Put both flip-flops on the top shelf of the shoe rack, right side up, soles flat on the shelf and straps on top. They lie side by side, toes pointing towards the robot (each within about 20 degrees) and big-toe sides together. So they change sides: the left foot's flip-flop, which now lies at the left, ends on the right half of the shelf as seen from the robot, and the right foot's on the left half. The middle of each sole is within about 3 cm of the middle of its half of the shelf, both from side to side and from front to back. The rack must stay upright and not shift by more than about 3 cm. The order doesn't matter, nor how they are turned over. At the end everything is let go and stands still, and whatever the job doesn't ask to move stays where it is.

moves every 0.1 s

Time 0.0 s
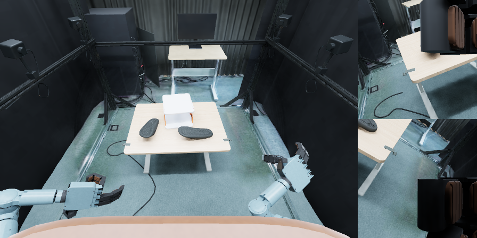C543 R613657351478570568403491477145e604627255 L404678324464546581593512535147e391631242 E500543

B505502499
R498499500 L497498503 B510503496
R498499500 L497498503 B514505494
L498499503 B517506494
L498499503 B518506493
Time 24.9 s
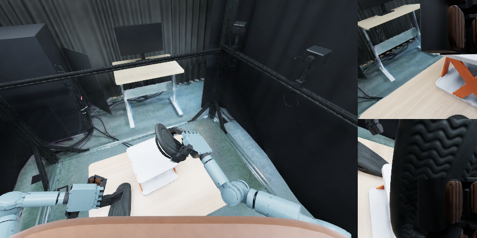C543 R492633349429570487514495401096e591617270 L403679327465546582593512534147e389628245 E500543

R500465503500499510490e505498504
R500488501500500503490e502499501
R501498501
hold
hold
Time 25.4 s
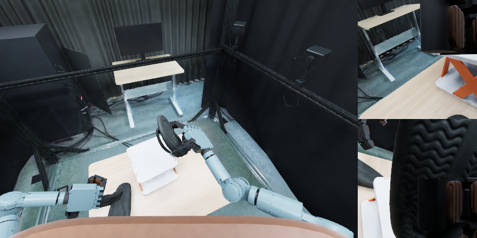C543 R492627350426566486514495401096e592617271 L403679327465546582593512534147e389628245 E500543

hold
L502499502501501501500e500500501
L507495507502504503500e499499504
L514490514505507505500e499498510
L520485521508511507500e499496514
L525480525510514510500e497494519
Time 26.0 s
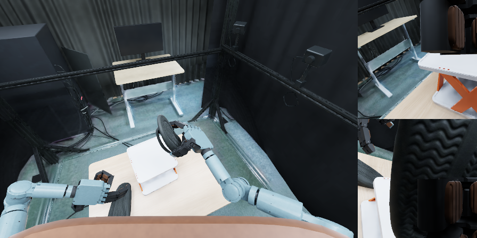C543 R492627350426566486514495401096e592617271 L411675334473535590596518522147e388627250 E500543

L529475529513516512500e496493522
L533470531515519514500e495491525
L536466531517520516500e495489527
L537462529520521517500e494487527
L538459526522522518500e492485527
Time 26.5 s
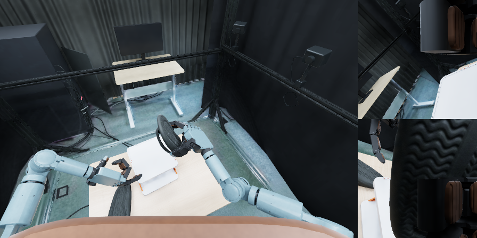C543 R492627350426566486514495401096e592617271 L430657350505499600590544496147e386621263 E500543

L538458522523522519500e491482528
L538457517525522520500e491480527
L537457512526522520500e490479526
L535459506525522520500e490477525
L531462501525522519500e489476523
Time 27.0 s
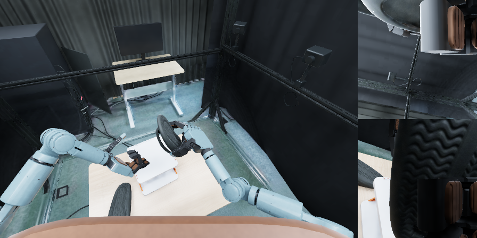C543 R492627350426566486514495401096e592617271 L450635356553465577563577492147e380610277 E500543

L528466497524521518500e488476520
L525471493523519517500e489476518
L522475490521519515500e488476515
L517480488519517514500e489477513
L513484488517514512500e490480511
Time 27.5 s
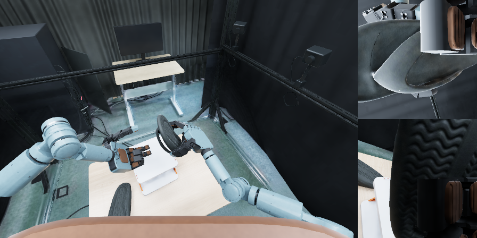C543 R492627350426566486514495401096e592617271 L462621351585462536537592510147e374598286 E500543

L510488488513512511500e492482509
L507492489510510509500e494485507
L505494492508507506500e495489504
L502497496504504503500e497494502
L501498499e498498500
